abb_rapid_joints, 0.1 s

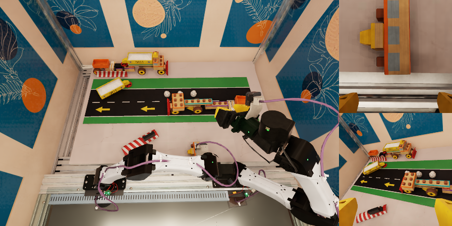R joints 47 36 75 -56 18 28, 165 -206 396, 84 45 -29, 34 -86 -37, 78. L joints -91 132 113 -70 -27 -92, 68 -145 60, 45 -2 -90, 2 -100 3, 76. Camera -166 -1 943, 50 -1 -87, -1 -100 0
T_ROB_R: MoveAbsJ [47.0,36.4,74.9,-55.8,17.8,28.2], vmax, fine, tool0;
T_ROB_R: g_MoveTo 78.2;
T_ROB_L: MoveAbsJ [-90.8,132.1,112.6,-69.7,-26.7,-92.2], vmax, fine, tool0;
T_ROB_L: g_MoveTo 76.2;

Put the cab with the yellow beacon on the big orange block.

T_ROB_R: MoveAbsJ [45.9,36.1,74.2,-54.6,16.2,27.7], vmax, fine, tool0;
T_ROB_R: g_MoveTo 78.9;
T_ROB_L: MoveAbsJ [-90.6,133.5,112.8,-70.6,-29.7,-92.6], vmax, fine, tool0;
T_ROB_L: g_MoveTo 76.9;
